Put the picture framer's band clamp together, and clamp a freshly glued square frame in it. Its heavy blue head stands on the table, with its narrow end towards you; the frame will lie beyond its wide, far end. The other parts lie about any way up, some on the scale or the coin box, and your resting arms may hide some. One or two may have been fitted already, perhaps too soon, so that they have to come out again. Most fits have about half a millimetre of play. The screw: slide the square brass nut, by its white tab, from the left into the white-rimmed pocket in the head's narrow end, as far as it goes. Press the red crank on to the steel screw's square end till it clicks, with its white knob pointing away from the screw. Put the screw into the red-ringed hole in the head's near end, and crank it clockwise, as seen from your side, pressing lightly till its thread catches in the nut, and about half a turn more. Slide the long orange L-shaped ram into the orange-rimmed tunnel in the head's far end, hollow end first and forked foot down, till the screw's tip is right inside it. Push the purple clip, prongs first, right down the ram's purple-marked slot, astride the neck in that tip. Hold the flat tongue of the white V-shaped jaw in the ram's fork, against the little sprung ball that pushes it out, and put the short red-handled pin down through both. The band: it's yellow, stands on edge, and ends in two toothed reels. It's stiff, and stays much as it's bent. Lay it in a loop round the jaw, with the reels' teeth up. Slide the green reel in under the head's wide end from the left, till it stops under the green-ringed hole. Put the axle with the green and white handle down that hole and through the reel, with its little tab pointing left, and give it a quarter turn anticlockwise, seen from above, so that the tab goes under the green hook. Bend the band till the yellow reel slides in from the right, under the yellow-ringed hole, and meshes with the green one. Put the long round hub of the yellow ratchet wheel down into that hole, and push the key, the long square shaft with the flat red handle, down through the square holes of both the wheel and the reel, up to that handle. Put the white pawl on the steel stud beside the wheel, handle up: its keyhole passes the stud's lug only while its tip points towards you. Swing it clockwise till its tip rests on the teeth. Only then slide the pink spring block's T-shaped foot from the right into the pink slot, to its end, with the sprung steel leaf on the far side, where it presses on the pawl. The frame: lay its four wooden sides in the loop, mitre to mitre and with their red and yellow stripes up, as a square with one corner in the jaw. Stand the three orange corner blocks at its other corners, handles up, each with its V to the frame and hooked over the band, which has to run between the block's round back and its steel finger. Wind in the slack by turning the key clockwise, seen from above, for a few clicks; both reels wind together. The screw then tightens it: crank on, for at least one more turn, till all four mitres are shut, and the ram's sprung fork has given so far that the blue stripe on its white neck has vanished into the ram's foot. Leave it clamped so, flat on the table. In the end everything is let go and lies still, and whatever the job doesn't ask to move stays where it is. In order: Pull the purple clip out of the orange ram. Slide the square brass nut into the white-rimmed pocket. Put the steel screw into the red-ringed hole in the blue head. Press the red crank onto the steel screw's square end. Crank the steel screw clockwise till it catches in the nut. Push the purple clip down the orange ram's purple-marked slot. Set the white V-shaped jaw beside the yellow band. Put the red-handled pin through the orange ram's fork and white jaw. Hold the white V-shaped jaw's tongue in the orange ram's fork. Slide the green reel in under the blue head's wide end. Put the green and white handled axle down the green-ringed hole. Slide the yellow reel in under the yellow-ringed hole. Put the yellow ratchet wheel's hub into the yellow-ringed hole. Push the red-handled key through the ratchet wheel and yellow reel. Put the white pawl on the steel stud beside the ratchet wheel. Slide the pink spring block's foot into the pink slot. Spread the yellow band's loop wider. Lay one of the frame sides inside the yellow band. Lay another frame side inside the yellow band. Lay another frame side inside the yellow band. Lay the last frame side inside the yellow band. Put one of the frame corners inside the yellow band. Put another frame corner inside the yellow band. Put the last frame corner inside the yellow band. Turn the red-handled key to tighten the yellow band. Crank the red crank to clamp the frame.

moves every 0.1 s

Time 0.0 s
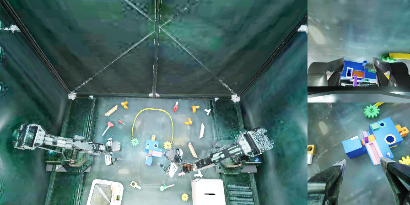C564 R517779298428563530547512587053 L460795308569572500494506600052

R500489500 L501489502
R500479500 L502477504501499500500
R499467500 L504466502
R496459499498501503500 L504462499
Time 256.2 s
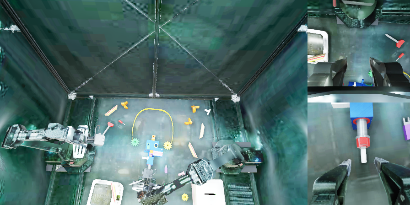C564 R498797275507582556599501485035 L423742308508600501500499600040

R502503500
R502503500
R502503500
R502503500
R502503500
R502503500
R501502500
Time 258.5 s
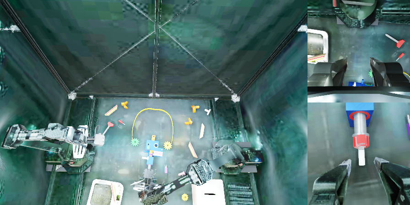C564 R499803276508582557599499487035 L423742308508600501500499600040

R500508508
R500508508
R500510509
R500509510
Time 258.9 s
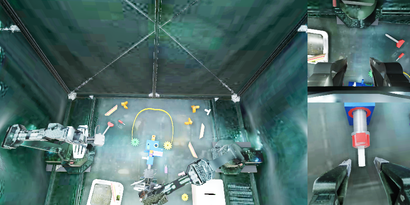C564 R499805276507582556599500488035 L423742308508600501500499600040

R500507509
R500504509
R500503508
R500501507
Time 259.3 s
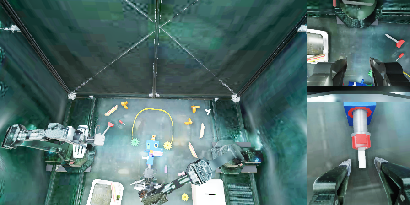C564 R499806276507582556599500487035 L423742308508600501500499600040

R500501507
R500502506
R500501505
R500501505
R500501505
R500501505
R500501505
R500501505
R500501505
R500501505
R500501504
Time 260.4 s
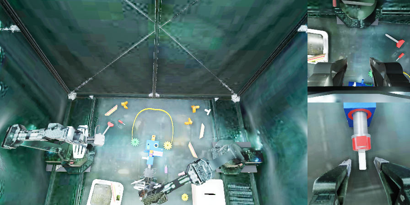C564 R499806277508582557599500486035 L423742308508600501500499600040

R500501504
R500501502
hold
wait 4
R501501500500499499464
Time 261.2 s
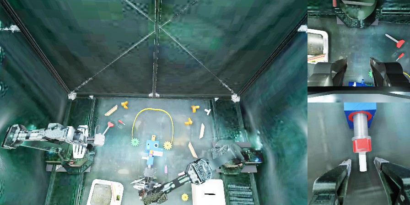C564 R499806278508582557599500486035 L423742308508600501500499600040

R501501500500499499464
R501501499500499500479
R501501496499499500491
R501501496499499499491
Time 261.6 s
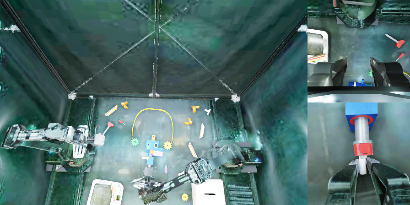C564 R499806279508582557599501485010 L423742308508600501500499600040

R502501496499499499491
R502501496
R502501496
R502501496
R502501496
R502501496
R502501496
R502501496
R502501496
R502501496
R502501496
R502501496
R502501496
R502501496
R496500497
R491500498
R487497499
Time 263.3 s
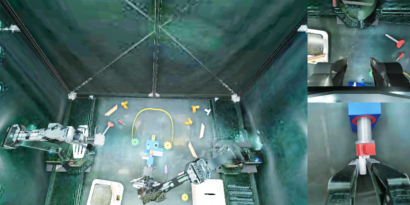C564 R498806279509582557599500485010 L423742308508600501500499600040

R485494500
R486490500
R486487499
R488484499
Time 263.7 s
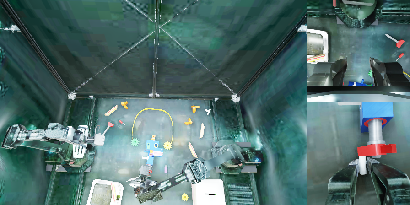C564 R494805280510582556599498485010 L423742308508600501500499600040

R490481499
R493480498
R496478498
R500479498
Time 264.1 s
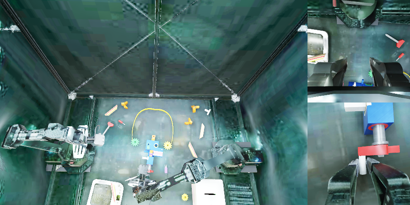C564 R492801280510582556599498485010 L423742308508600501500499600040

R503476498
R506473497
R509472496
R509476496
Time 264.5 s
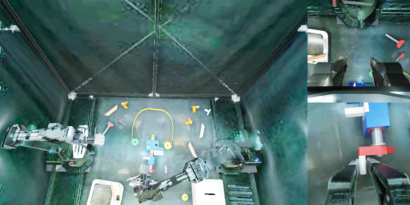C564 R494797280510582556599497486010 L423742308508600501500499600040

R508481495
R508484495
R508486495
R505489495
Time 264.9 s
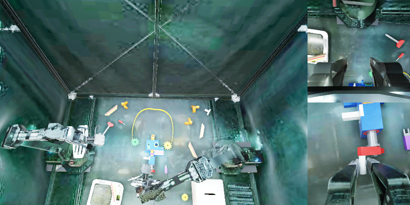C564 R497794280509582556599498486010 L423742308508600501500499600040

R503491496
R501492495
R501492495
R502492495
R502492495
R502492495
R501492495
R501492495
R501493495
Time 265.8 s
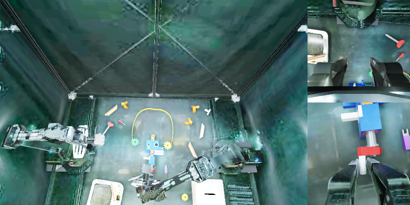C564 R497794280509582556599498486010 L423742308508600501500499600040

R501493495
R501493495
R500494496
R500495496
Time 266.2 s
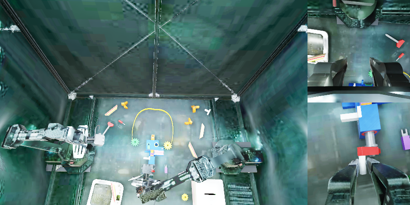C564 R497793280509582556599498486010 L423742308508600501500499600040

R500495496
R500495496
R500495496
R500495496
R500495497
R499495497
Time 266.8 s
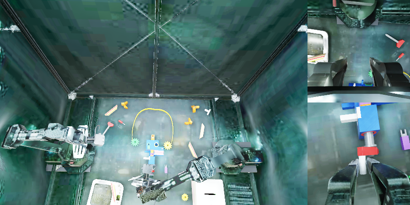C564 R498793280510582556599499485010 L423742308508600501500499600040

R499496497
R499497496
R498497496
R498497496
R498497496
R498497496
R498497496
R498497497
R498497497
R498497497
R512497496500494502491
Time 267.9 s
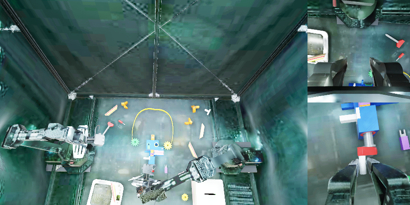C564 R498792280509582557599499486010 L423742308508600501500499600040

R527498495500489501491
R524500495500491501491
R518505496500495500491
R514508497
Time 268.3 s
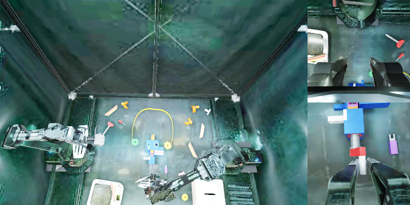C564 R506792280505582557600499493010 L423742308508600501500499600040

R513511497
R511514497
R509516497
R507517496
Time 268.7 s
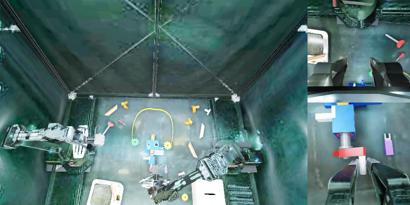C564 R510796280504582558600499493010 L423742308508600501500499600040

R503518496
R500519496
R498520497
R497522497
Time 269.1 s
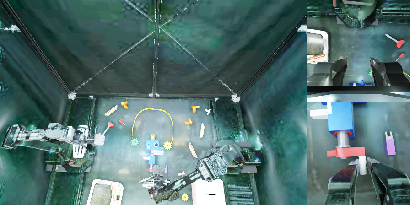C564 R510798280504582557600501493010 L423742308508600501500499600040

R496521497
R496516497
R494514497
R492514497
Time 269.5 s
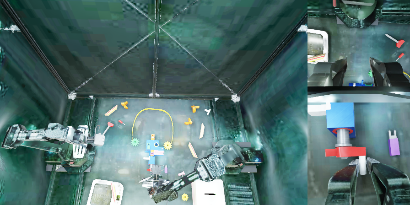C564 R509802280504582558600500493010 L423742308508600501500499600040

R491514497
R490513497
R492511496
R495509496
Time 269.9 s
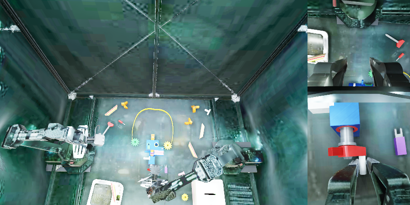C564 R508804281505582557600500492010 L423742308508600501500499600040

R496507496499497500491
R496507496499497500491
R497507497
R498507496500497499491
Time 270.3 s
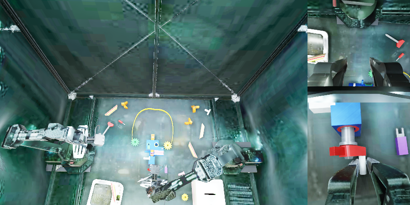C564 R507804281504582557600501492010 L423742308508600501500499600040

R498506496
R498507497500497499491
R498507497
R498507497
R498507497
R498506496
R499505496
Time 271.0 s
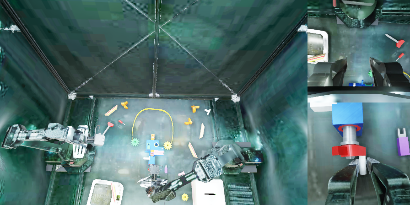C564 R507805281503582557600500494010 L423742308508600501500499600040

R500504496
R500504496
R500504496
R500504496
R500504496
R500504496
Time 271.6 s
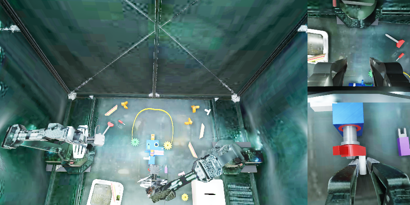C564 R507805281503582557600500494010 L423742308508600501500499600040

R500504496
R500502496
R501502496
R501502496
R501502496
R501500496500500499521
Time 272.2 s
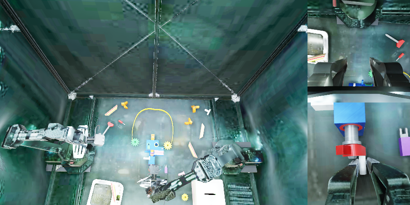C564 R506805281503582557600500494010 L423742308508600501500499600040

R501500497500500499521
R501499496500500500516
R500499498
R500498496
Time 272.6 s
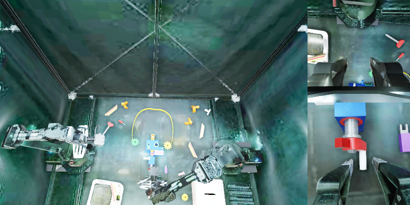C564 R506805279502582557600500495029 L423742308508600501500499600040

R500497495
R501498495
R501498495
R501498495
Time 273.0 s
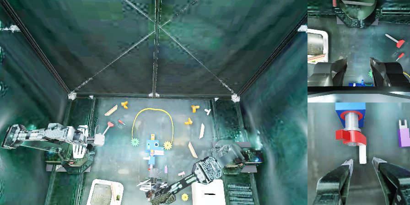C564 R506804276502582557600500496029 L423742308508600501500499600040

R501498494
R501498495
R501499498
R500499501
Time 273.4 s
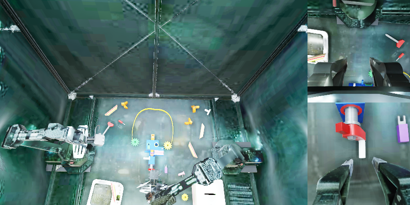C564 R506804274502582557600500496029 L423742308508600501500499600040

R500499502
R500499502
R501499502
R501500502
R501500502
R501500502
R501500502
R501500502
R500500502
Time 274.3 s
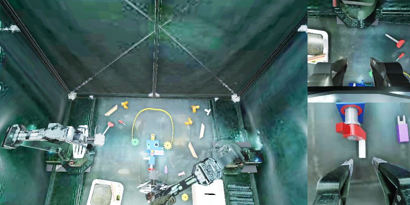C564 R506804274503582557600500496029 L423742308508600501500499600040

R500500502
R500499502
hold
R500489500
R500479498
R501471497501500500500
